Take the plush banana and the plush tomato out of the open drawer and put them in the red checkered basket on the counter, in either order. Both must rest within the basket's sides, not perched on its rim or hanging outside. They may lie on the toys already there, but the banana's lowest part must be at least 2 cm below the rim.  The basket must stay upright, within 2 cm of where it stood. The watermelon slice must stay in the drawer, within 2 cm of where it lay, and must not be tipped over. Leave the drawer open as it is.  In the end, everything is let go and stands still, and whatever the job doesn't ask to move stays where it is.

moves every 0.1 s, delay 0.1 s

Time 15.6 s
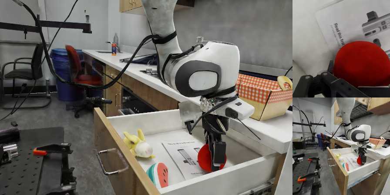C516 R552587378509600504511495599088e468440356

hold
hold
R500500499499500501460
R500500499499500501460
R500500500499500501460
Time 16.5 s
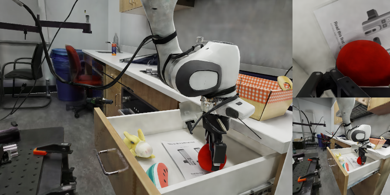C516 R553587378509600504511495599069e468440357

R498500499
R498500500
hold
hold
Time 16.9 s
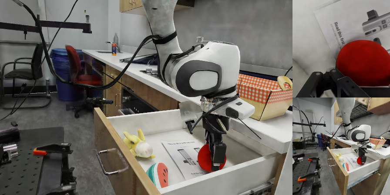C516 R553587378509600504511495599069e468440357

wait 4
R498493499
R498485499
R494468498
R491451498
R486429497501504499490
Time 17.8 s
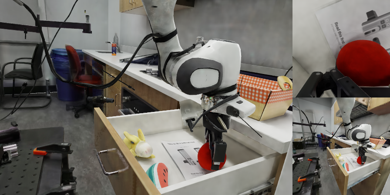C516 R553584378508600504511496599069e466438356

R480414497502509499490
R478406498505521497490
R477405500507530496490
R480408503509537496490
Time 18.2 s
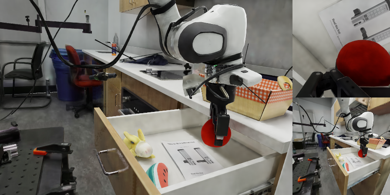C516 R552563379510599506522492597069e456427354

R484411507510541496490
R494416513511542496490
R502420517512543496490
R515428523514543497490
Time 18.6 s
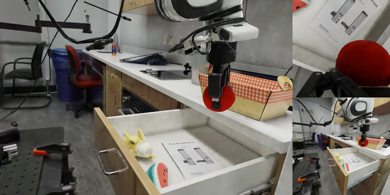C516 R552537382517598510557482580069e441416352

R527434528515543498490
R542445533516542499490
R553454537516542499490
R562470538515538500490
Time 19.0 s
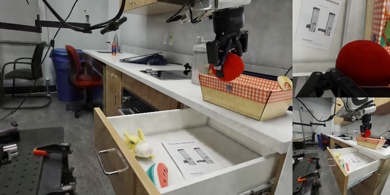C516 R559518390526595515584470546069e437413353

R568484539514535500490
R565499533510525500490
R560509528506516500490
R547512519503509500490
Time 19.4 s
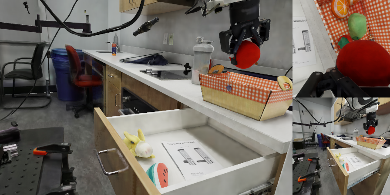C516 R575512399531593519593466514069e444419357

R536510513502505500490
R524505508501504499490
R515500505501503499490
R509497504
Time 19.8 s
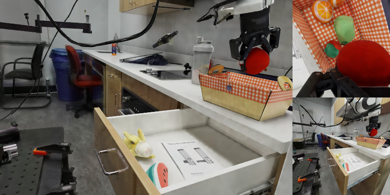C516 R584516403532593519594466509069e452425360

R506496503
R505496502
R504497502
R503498501
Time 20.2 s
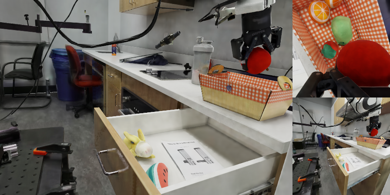C516 R585515403532593519594466508069e453426360

R502499501
hold
hold
hold
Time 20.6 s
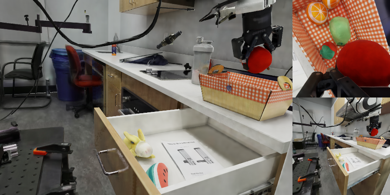C516 R586515403533593519594465507069e454426361

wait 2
R504507501
R507515503
R514527504
R520537505501499500490
R521535505
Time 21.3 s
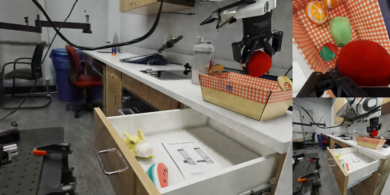C516 R587519404531593518594467506069e456429362

R524534503
R523529501
R521524501501498497490
R518517501501498497490
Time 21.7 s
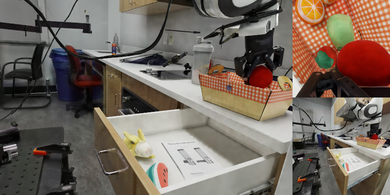C516 R591530405530594518595468505069e461435364

R516514502501498497490
R514511502501498497490
R513510501502498497490
R512509501502498497490
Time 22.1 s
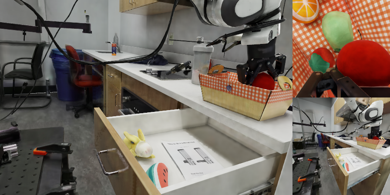C516 R594535405530594517595468505069e464439365

R510506500502497497490
R509506500501497497490
R509506501501497497490
R509507501502497498490
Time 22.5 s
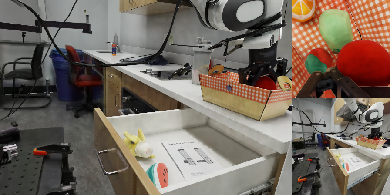C516 R595537404530594518595468505069e466442365

R509505501502498498490
R508503501502498498490
R506501501501498497490
R505500501501497498490
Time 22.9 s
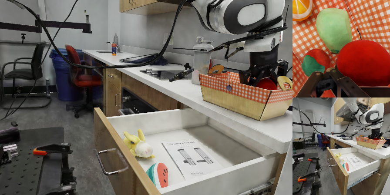C516 R596539405530594518595468505069e467443365

R504500501501497498520
R504500500501498498520
R503500499501499498520
R501500500501499499512
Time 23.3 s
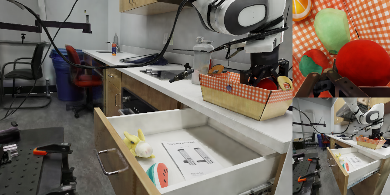C516 R597538405532593519594467507080e467444365

R499501500
R498501500
hold
hold
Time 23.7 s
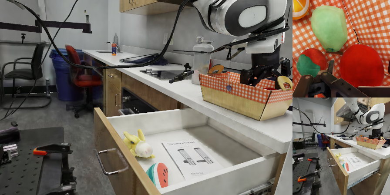C516 R598539405532593520594466507088e468444364

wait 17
R496492498
R494485497
R487470493
R481459489
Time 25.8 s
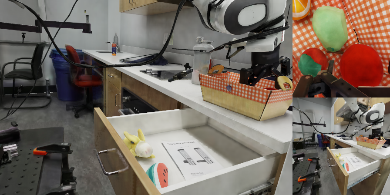C516 R597537405532592520594466507088e466442363

R466448481
R452443475498499502500
R432453471494494504500
R418465469491489506500
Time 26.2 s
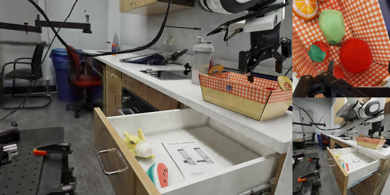C516 R591522401534592521593464507088e458431361

R407488470488484508492
R403505471485480509492
R405520474485478509489
R408529476485477509495
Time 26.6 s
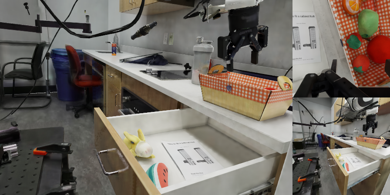C516 R567517396524595518593472525079e443417356

R413535479486476509491
R418538481486475509500
R422540484487475509493
R427542486488475509500
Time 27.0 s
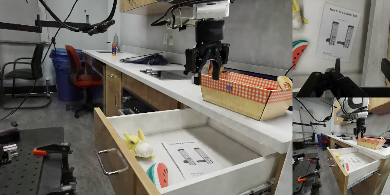C516 R541530391511599510586485550069e433412353

R431544488490475509500
R436546489491475508500
R444547491493481505500
R451547493495486503500
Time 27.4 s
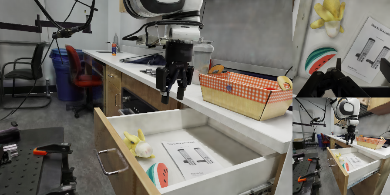C516 R517545389497600503572500570067e429410353

R463542495496491500500
R474538497497495499500
R490528499498497498500
R500521501498498498500
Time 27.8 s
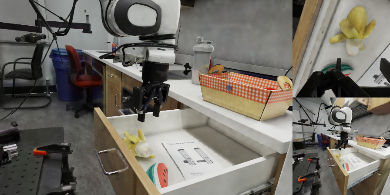C516 R502558388494600500565504576067e429411354

R509512502499499498500
R513506503
R514502504
R514501504
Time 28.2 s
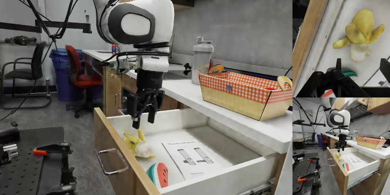C516 R499562387494600500565504576067e431411355

R514500504
R513500504
R511501503
R508501502
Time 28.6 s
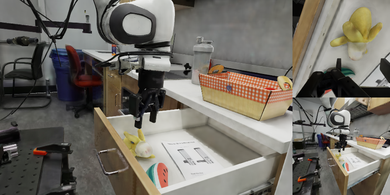C516 R501562388495600500564503577067e432412355

R505501501
R502501500
hold
R499499498
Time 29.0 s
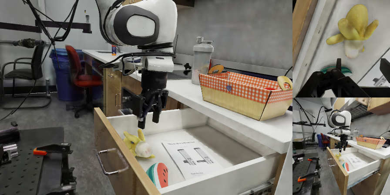C516 R503563388496600499564503577067e433412356

R498499498
R498498498
R498498498
R498498499
R498498499
R498498499
R498498499
R498498499
R498498499
R499498499
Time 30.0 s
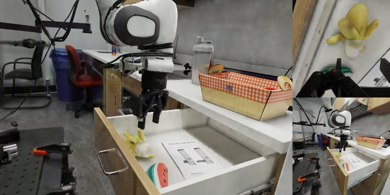C516 R503563388495600499564504576067e433413356

hold
hold
hold
hold
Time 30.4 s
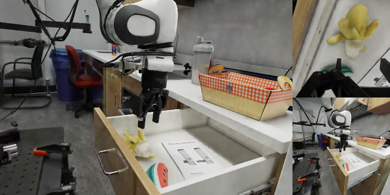C516 R503562388495600499564504576067e433412356

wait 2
R498509500
R498518500
R499532500
R501544502
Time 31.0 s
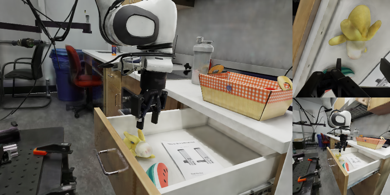C516 R502564387494600499564505576067e434413356

R503543503
R503544503
R505540504
R506536506
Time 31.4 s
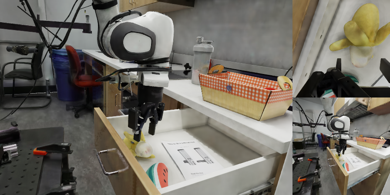C516 R500573386494600498564505576067e440416359

R508528507
R508525507
R509522508
R508521508
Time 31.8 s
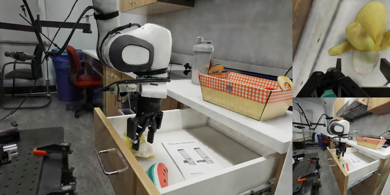C516 R500580386494600498564505576067e445420362

R508520508
R508517508
R507517508
R507517508
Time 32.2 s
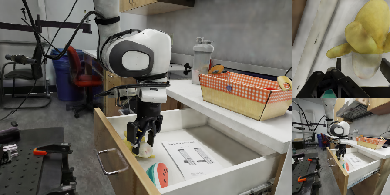C516 R500583386494600498564506576067e447422363

R507518507
R507517507
R507514507
R507512507
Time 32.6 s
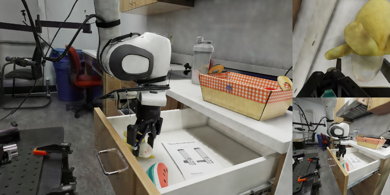C516 R500585386494600498564506576067e448423363

R507510507
R507509507
R507509507
R505509506
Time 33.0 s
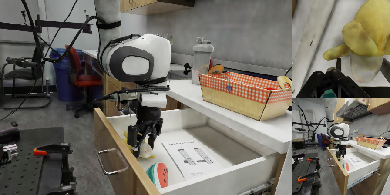C516 R500586386495600498564505576067e449424364

R503507504
R502504502
hold
hold
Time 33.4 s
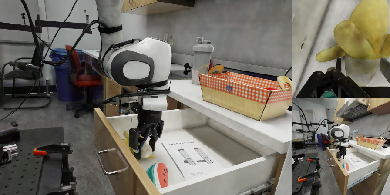C516 R502588388495600499565504576067e451426365

R500498500
R499498500
R498498500
R498498500
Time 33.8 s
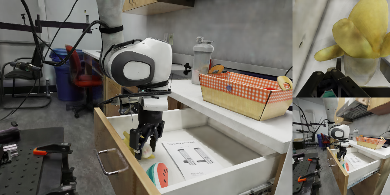C516 R502588388496600499564503576067e451426365

R499498499
R499498499
R499498499
R499498499
R499498499
R499498499
R499498499
R499498499
R498498499
R498499499
R498499499
R498500499
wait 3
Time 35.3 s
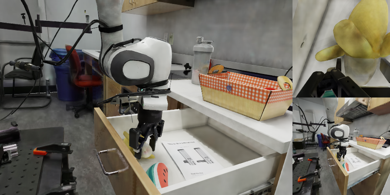C516 R502588388495600499564503576067e451426365

hold
hold
R500500500499500500460
R500500500499500500460
R500500500499500500460
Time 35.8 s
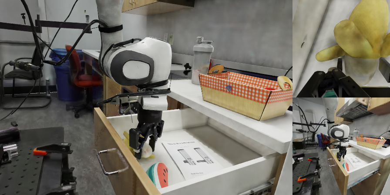C516 R502588388495600499564504576059e451426365

R500500500499500500460
R500500500500500500460
R500500500500500500462
R500500499500500500462
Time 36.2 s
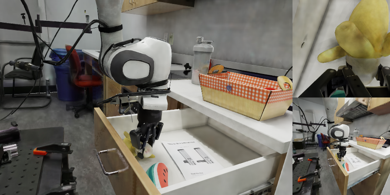C516 R502588388495600499564504577038e451425365

R500500499500500500462
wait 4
R501492500
R501485500
R505466502
R508450503
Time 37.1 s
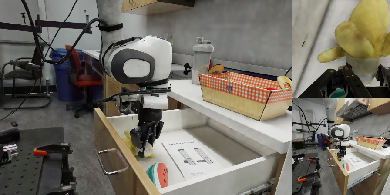C516 R502586388495600499564504576038e449424364

R516432506
R523419508
R532415512501499497490
R539415514501499495490
